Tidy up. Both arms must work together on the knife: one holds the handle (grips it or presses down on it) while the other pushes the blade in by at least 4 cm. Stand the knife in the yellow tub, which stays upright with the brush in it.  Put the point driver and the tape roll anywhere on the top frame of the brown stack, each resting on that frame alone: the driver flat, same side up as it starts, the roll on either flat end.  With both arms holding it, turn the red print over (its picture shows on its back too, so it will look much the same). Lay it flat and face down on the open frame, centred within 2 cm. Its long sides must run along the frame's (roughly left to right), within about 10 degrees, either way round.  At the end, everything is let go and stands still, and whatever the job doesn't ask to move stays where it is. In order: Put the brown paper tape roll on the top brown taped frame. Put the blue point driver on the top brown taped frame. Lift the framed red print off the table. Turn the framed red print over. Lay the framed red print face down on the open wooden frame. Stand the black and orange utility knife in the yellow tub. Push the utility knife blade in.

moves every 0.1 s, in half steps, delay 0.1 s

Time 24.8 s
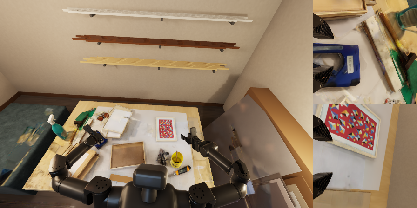C546 R583783425480562576597500525060e629710304 L365796410454582535560499580051e377712309

L498528496
L500514496
L500506500
L500506500
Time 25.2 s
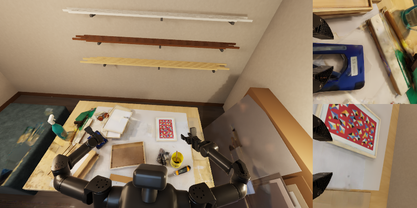C546 R583783425480562576597500525060e629710304 L365798410454582535560500580051e378714310

L500506498
L500506498
hold
hold
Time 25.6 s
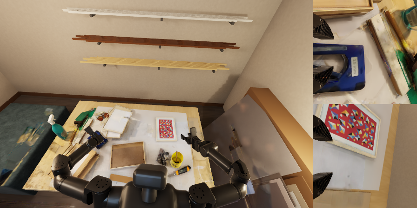C546 R583783425480562576597500525060e629710304 L365799410454582535560500580051e378714310

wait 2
L494508501
L488516503498498498500
L481528506
L479534510
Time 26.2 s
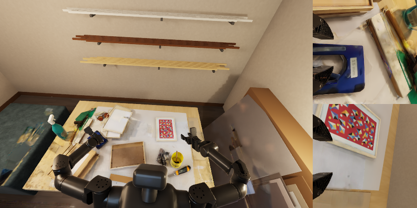C546 R583783425480562576597500525060e629710304 L363802411454582534559499581051e379716312

L483532508
L485526507
L492514503500500502460
L496504498500500502460
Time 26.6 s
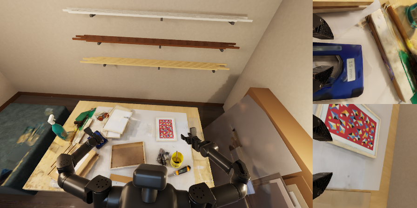C546 R583783425480562576597500525060e629710304 L360807413454582534559500581047e380718314

L500502496500500500460
L500502496500500500460
L500502496498500500460
L500502496
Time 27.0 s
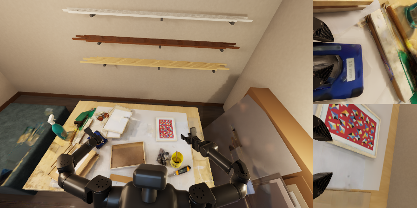C546 R583783425480562576597500525060e628711305 L360807413454582534559500580042e380718314

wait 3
R492510503494504497500 L496498496
R484518504490506497500 L492494495
R459538512480512498485 L486496495
R450556515468520497485 L482496494
R434560518466518497477 L482496494
